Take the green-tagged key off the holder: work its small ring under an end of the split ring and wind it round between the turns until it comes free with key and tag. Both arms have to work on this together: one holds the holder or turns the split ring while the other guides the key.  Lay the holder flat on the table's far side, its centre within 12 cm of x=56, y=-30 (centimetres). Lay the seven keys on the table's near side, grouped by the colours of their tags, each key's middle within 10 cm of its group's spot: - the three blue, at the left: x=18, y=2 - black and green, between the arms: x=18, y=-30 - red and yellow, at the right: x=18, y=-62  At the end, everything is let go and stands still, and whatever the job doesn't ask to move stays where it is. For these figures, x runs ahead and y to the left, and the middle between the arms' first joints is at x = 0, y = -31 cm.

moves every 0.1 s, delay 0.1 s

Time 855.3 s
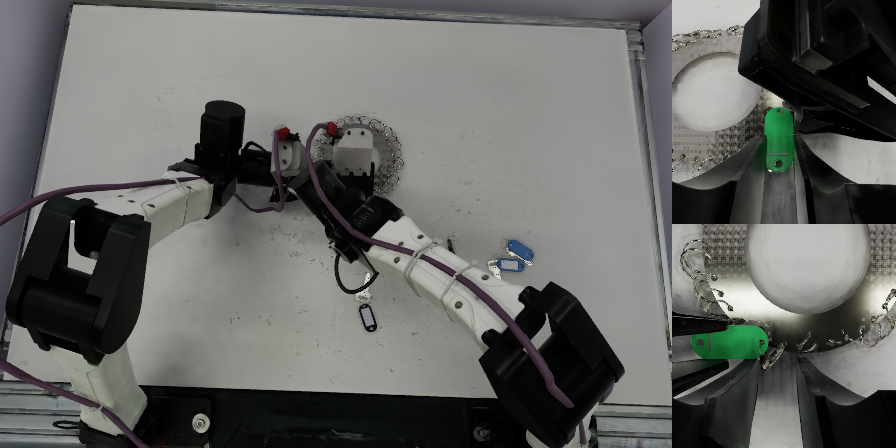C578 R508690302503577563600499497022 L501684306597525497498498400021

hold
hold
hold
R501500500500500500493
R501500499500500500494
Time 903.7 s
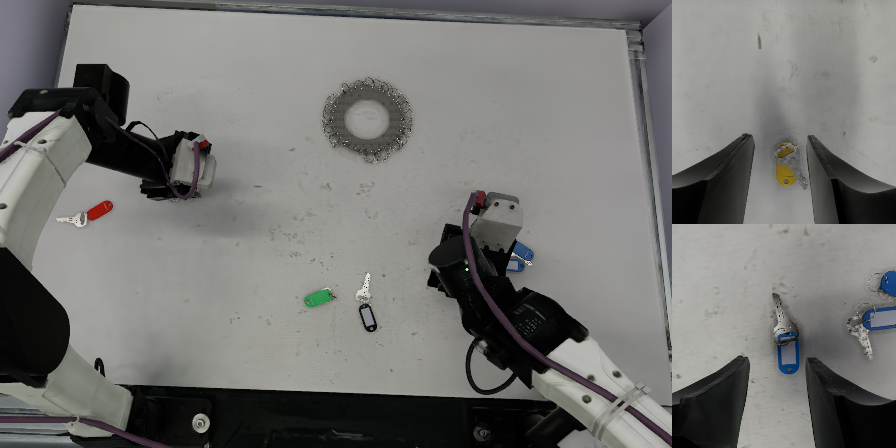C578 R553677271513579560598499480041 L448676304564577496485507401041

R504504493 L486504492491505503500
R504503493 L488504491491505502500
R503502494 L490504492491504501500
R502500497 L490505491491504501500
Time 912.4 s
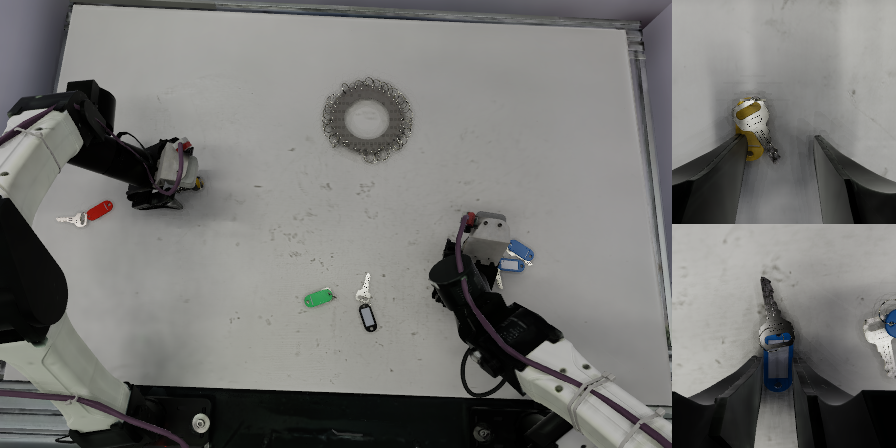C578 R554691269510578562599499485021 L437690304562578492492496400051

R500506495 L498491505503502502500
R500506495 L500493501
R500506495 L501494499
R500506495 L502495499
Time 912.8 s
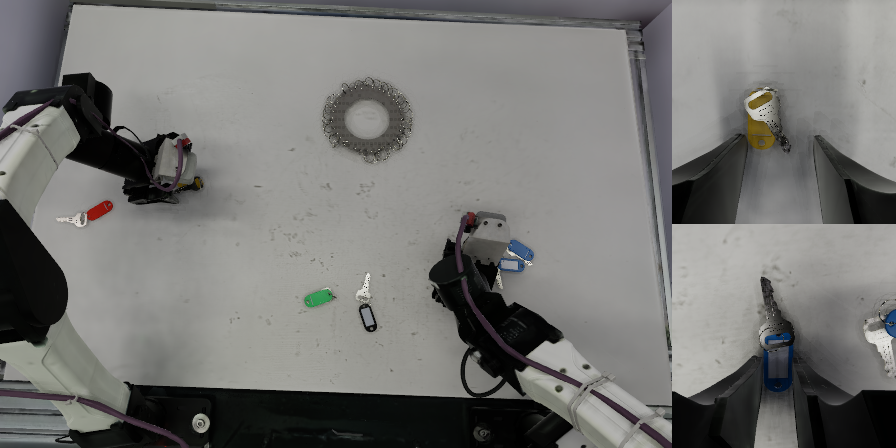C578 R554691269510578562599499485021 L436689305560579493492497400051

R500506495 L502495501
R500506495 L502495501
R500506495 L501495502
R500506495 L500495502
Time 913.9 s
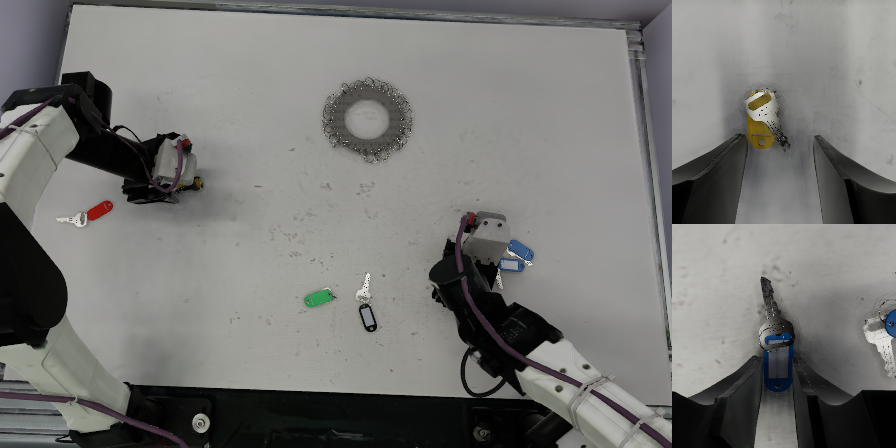C578 R554691269510578562599499485021 L436687305560580493491498400051

R500506495
R500506495
R500506495 L504502504500496499500
R500506495 L508502508500493499500
R500506495 L508502509500493499500
R500506495 L508505507500494499500
R500506495 L506508504499495499500
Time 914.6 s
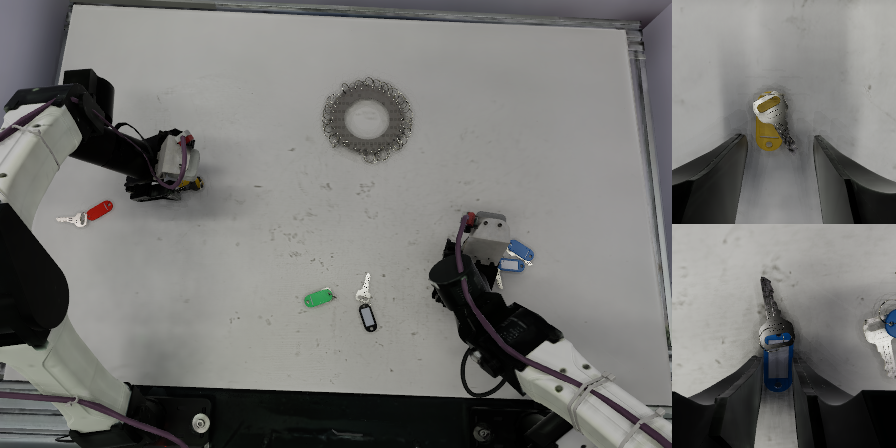C578 R554691269510578562599499485021 L437688307560580496494499400051

R500506495 L505511502499496498500
R500506495 L504513499498497498500
R500506495 L504514497498497498500
R500506495 L505516495497497498500
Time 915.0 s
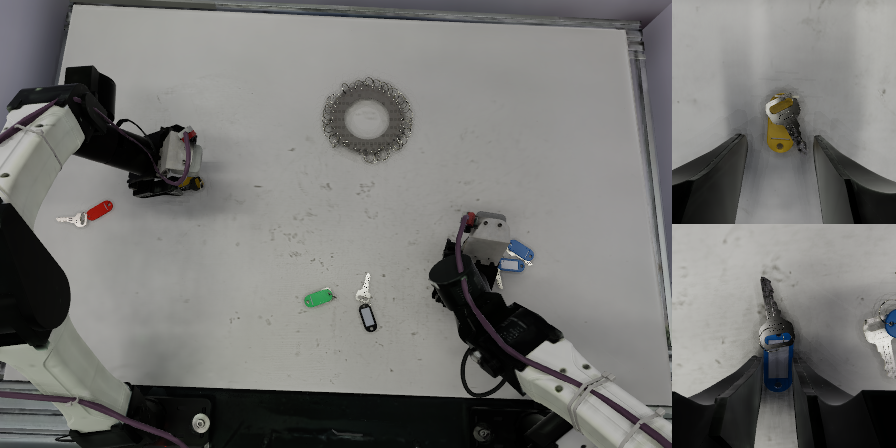C578 R554691269510578562599499485021 L437688309559581498495501400051

R500506495 L505519494497498498500
R500506495 L505517495497498498500
R500506495 L505515495497498498500
R500506495 L505513494496498497500
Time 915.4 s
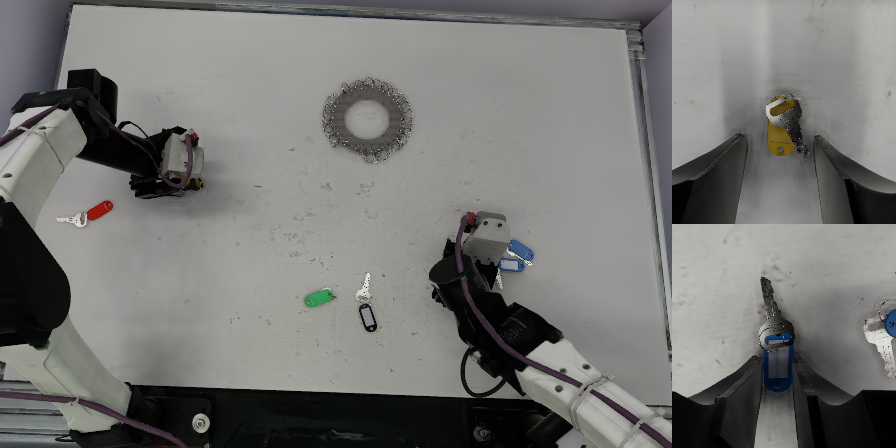C578 R554691269510578562599499485021 L437689309559581499496502400051

R500506495 L505513493496498497500
R500506495 L505513493495498497500
R500506495 L505513493496498497500
R500506495 L504512494496498498500
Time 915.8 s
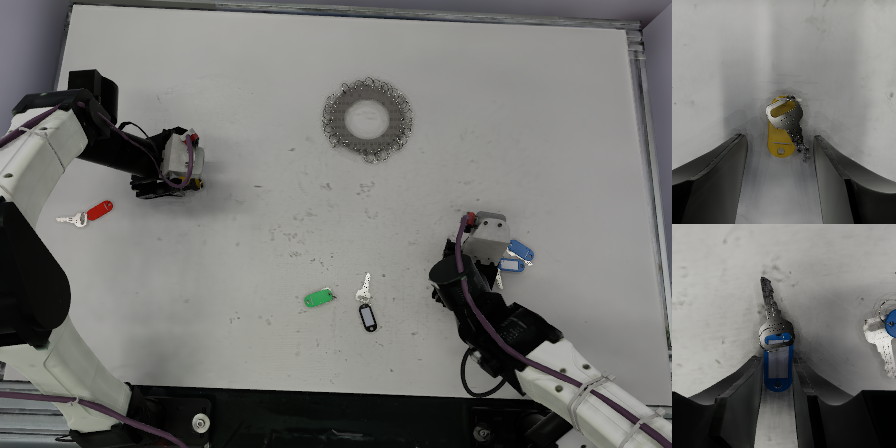C578 R554691269510578562599499485021 L438690309560580499497502400051

R500506495 L503510495496499498500
R500506495 L502507498
R500506495 L502506499
R500506495 L501506499
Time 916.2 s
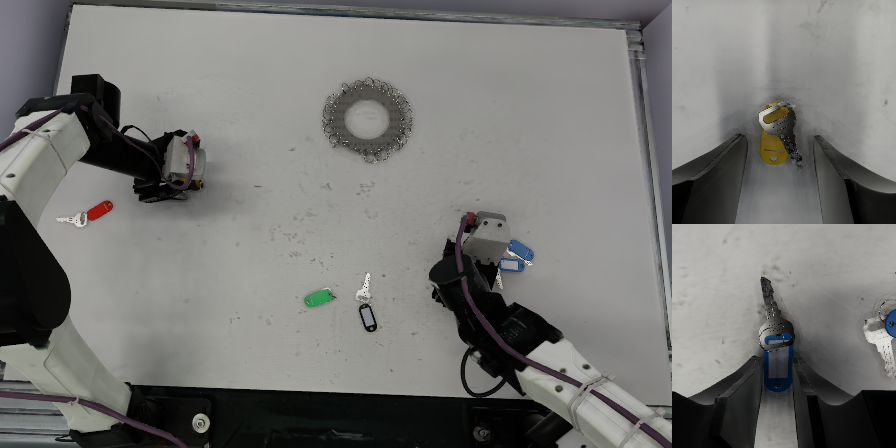C578 R554691269510578562599499485021 L438691308561579499498500400051

R500506495 L500506499
R500506495 L500506499
R500506495 L499506499
R500506495 L499506499
R500506495 L499506499
R500506495 L499506499
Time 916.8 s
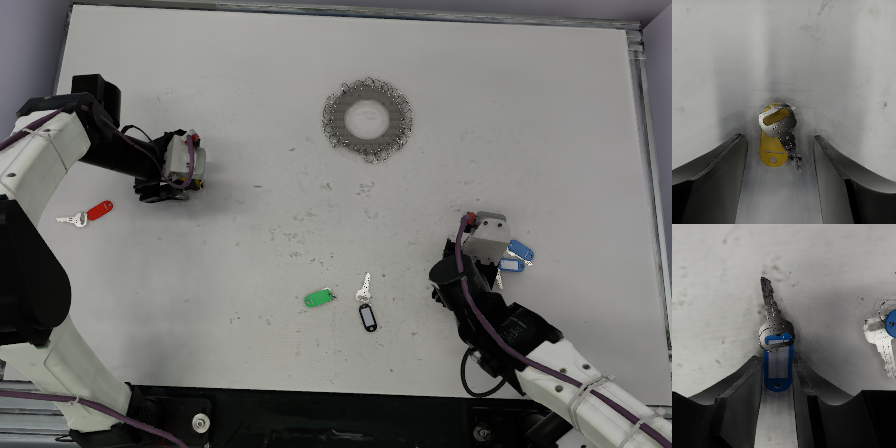C578 R554691269510578562599499485021 L439691308561579498498499400051

R500506495 L499506499
R500506495 L500506499
R500506495 L499506499499501501460
R500506495 L499506499499501501460
R500506495 L499506499500501501460
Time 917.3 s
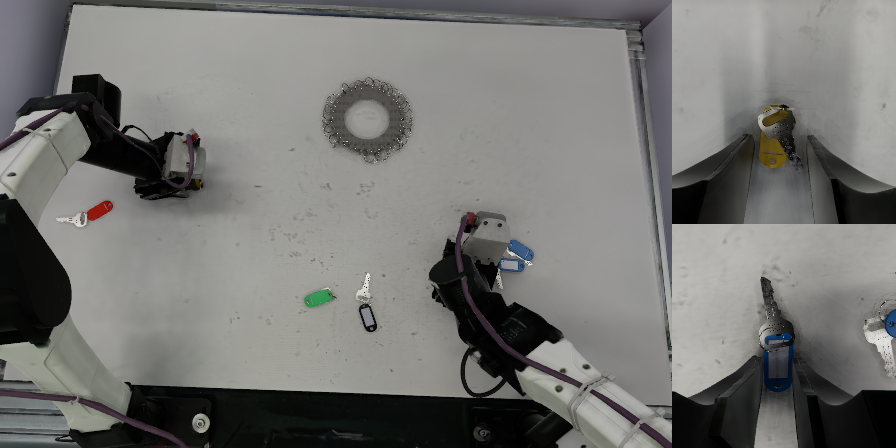C578 R554691269510578562599499485021 L439691308562578498499498400027

R500506495 L498506500500501502473
R500506495 L498506500500501502473
R500506495 L498505500500501502473
R500506495 L498506500
R500506495 L498506500
R500506495 L498506500
R500506495 L498505500
R500506495 L498505500
R500506495 L498505500
R500506495 L498506500
R500506495 L498506500
R500506495 L498506500
R500506495 L498506500
R500506495 L498506500
R500506495 L498505500
R500506495 L498506500
R500490495 L498493500
R500474495 L498481500
R490461494498498500490 L498469500
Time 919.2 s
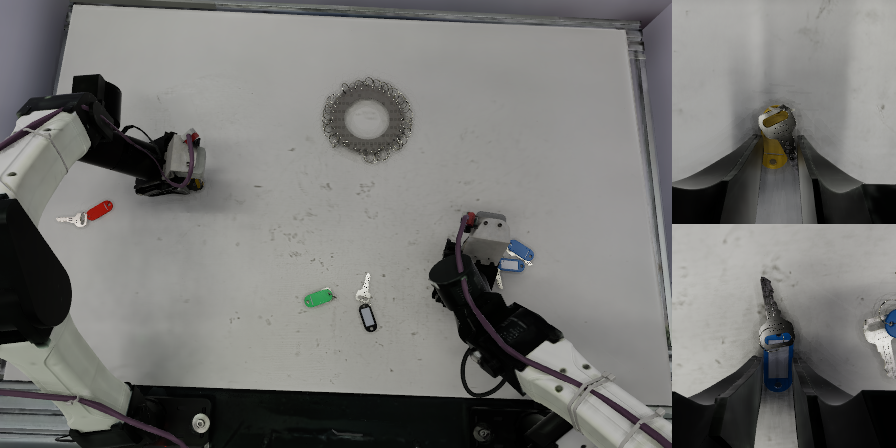C578 R554691269510579561599499485021 L439691308562578498499498400027

R480450497499496501490 L498457500
R465455500502492502490 L497460501
R457469498503489501490 L496467499
R455481495503488501490 L497475498502501502490
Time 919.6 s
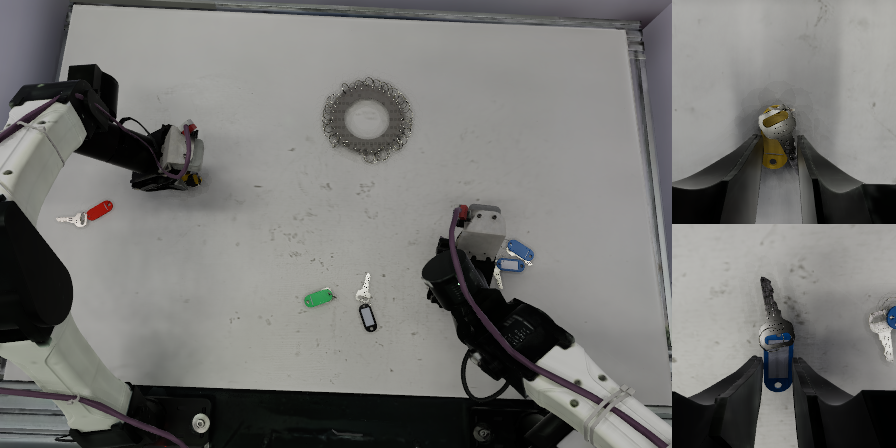C578 R546681268504579561600500494021 L439686308562578495498496400027

R453487497503488501490 L496477499503501502490
R451485501505489502490 L496477502505501502490
R447482505506488503490 L496477503505501502490
R459481507507492504490 L496478504506501502490
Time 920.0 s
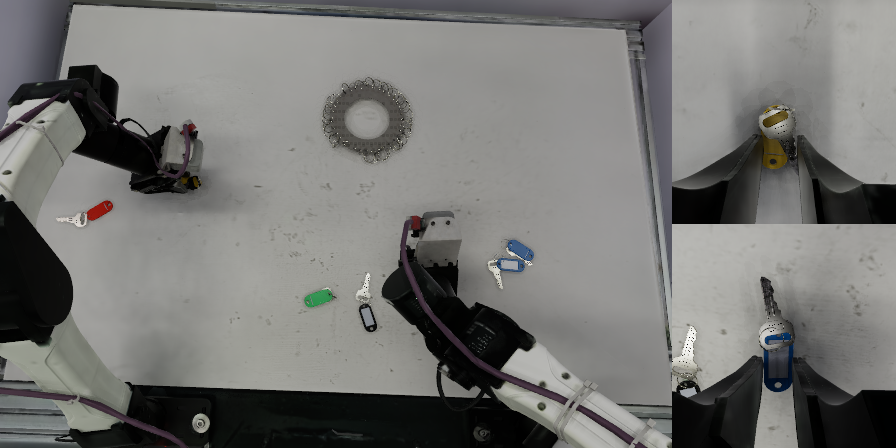C578 R534682265497580559600497509021 L440686307563578494498493400027

R457480509508492505490 L496480504506501502490
R454479509508490505490 L496485503504500502490
R444478509508487505490 L497494501
R454478509508490505490 L498502500
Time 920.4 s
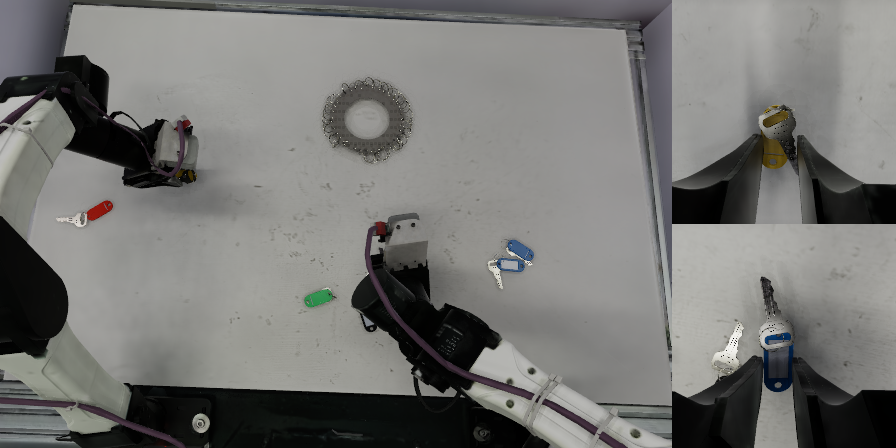C578 R525683265492580560599498517021 L439680308562579498497499400027

R454478508508490506490 L499506498
R452479506507488506490 L499505499
R442479505508486506490 L500505499
R451479506507488506490 L500505499
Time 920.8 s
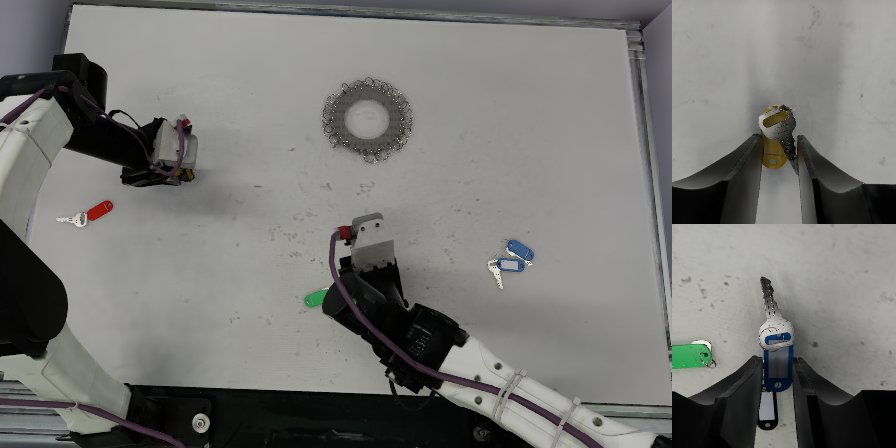C578 R514682265485578560596498527021 L439679308561579498497499400027

R450478504507488506490 L501505499
R449477504507487506490 L500505499
R439477503507485506490 L500505499
R450478502506487506490 L500505499
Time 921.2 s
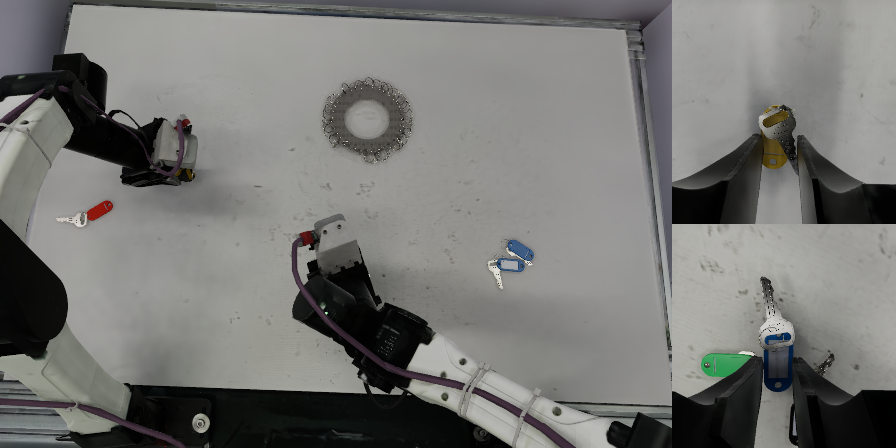C578 R501682265476576560592497540021 L439679308561579498497499400027

R450478501506487506490 L501505499
R449477501506487507490 L501504499
R439477500506484508490 L500504499
R449478500505487507490 L500504499
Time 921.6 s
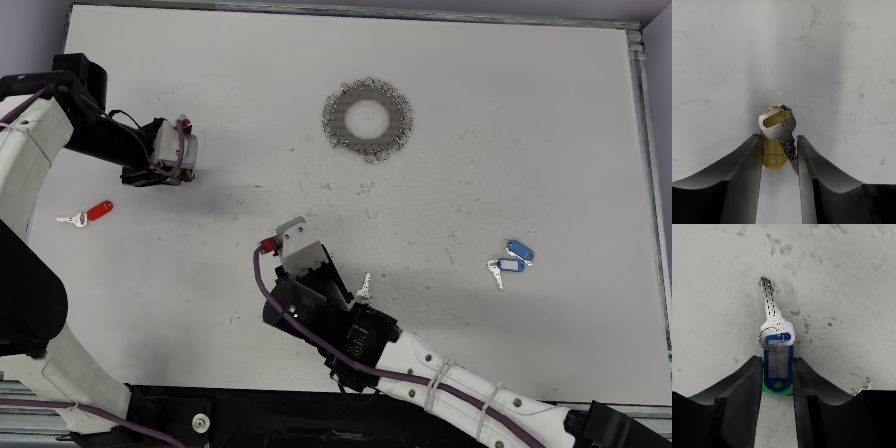C578 R490682265469575558587497550021 L439679308561579498497499400027

R450477498505486507490 L500504499
R448476498505486508490 L501503499
R439475497505483509490
R449476497505486508490
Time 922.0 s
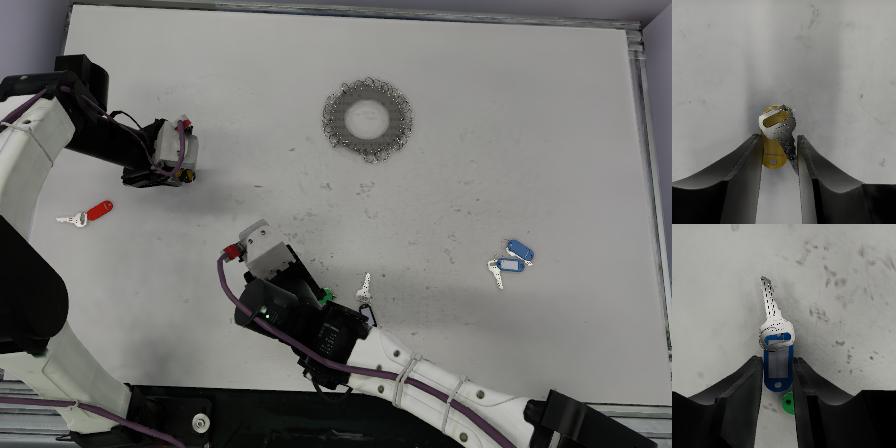C578 R480683264462575555581498559021 L439680308561579497497499400027

R449476496505486508490
R448475495505485508490
R439474495505483509490
R450475495504486509490
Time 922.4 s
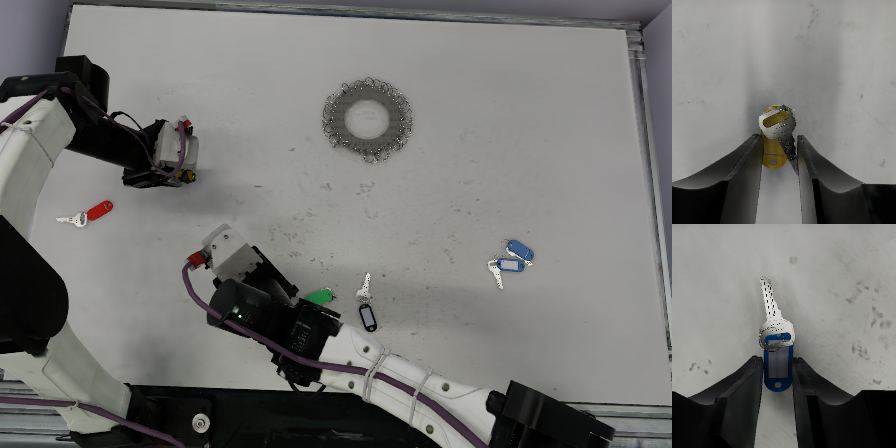C578 R467683264453573550572499570021 L439681308561579497497498400027

R450476493504485508490
R448475493504484508490
R438473492505482509490
R452475491504486508490
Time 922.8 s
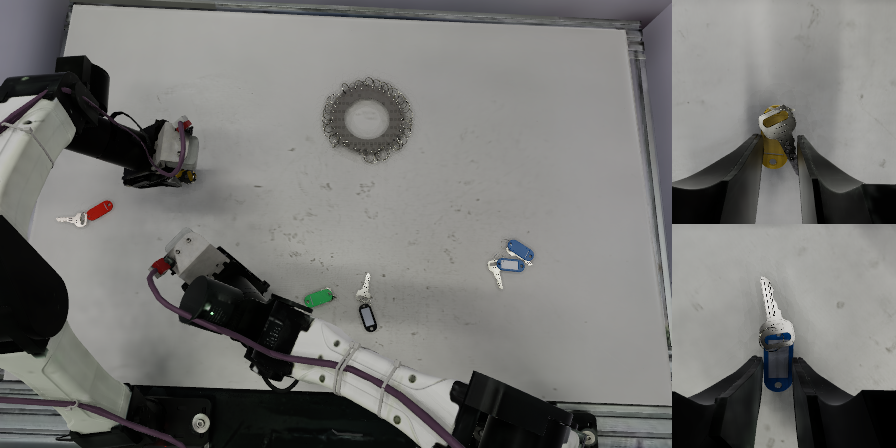C578 R454682263444570544562501578021 L439681308561579497497498400027

R455478489504485506490
R454478489504484506490
R444475490504482507490
R457478490503485506490
